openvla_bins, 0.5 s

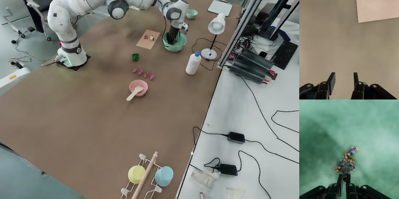R 164 -460 1374, -22 62 75, 48 74 -47, 11. L 198 -776 1463, -7 57 82, -90 -39 20, 37. Camera 883, 6 -57 -82

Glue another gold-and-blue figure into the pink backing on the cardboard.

130 84 75 137 114 95 0 128 128 128 128 128 128 107
